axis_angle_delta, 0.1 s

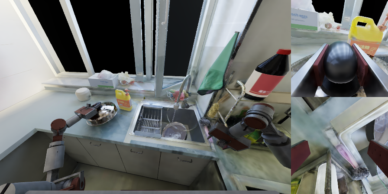R 385 -436 313, 25 -2 -97, 65 75 16, 84. L 694 434 391, 90 -44 -7, -43 -89 16, 30. Base. Camera 55 0 912, 82 2 -58, 1 -100 -3

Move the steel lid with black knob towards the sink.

right position: 0.0 0.0 0.0; rotation: 0.00 -0.99 -0.16 0.1
left position: -1.0 -0.4 0.7; rotation: -0.79 0.55 -0.25 1.8; gripper: 0.0
base: 0.0 0.0 0.0
